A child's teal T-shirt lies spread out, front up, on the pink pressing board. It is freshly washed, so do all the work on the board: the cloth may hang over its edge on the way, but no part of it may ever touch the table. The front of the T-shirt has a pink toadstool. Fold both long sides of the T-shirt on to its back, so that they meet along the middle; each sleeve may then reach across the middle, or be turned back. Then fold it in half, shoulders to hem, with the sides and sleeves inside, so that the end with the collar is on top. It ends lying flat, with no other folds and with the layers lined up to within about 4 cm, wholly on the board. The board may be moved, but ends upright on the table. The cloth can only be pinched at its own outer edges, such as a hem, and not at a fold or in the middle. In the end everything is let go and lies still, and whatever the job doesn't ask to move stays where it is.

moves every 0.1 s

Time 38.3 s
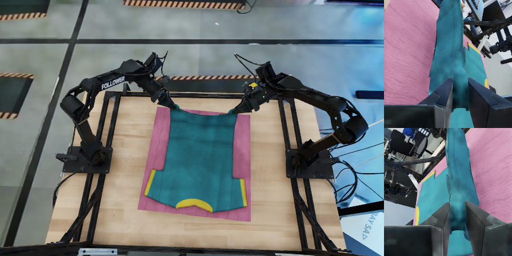C565 R542701363414539466509577564012 L485702369575539446494424436012

R501509505498500500490 L500508505499500500490
R501512507 L501511506498500501490
R501514508497500500490 L501514507497500501490
R501513507 L501513507
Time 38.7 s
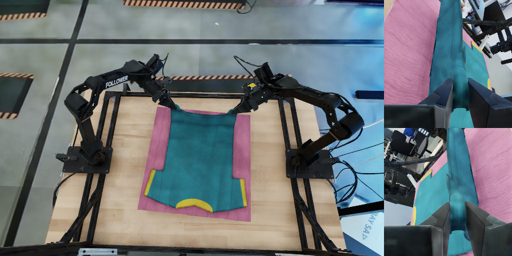C565 R542706366414538465509578561012 L485706372574538445495422438012

R501509505 L500509505
R500509505498500501490 L500509506498500500490
R500511506497500501490 L501511506497500500490
R501514507497500501490 L501514506497500500490
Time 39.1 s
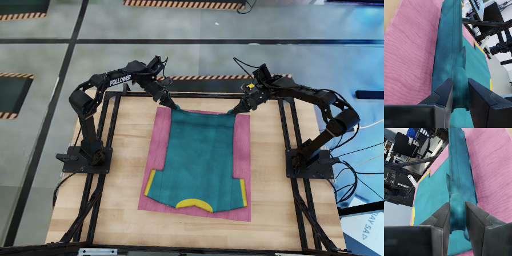C565 R543710368414536464509580559012 L485711374574537444495420440012

R501513507497500500490 L501513507497500500490
R501509505 L501509505
R500508505498500500490 L501508504498500500490
R500509506498501500490 L501509505498500500490
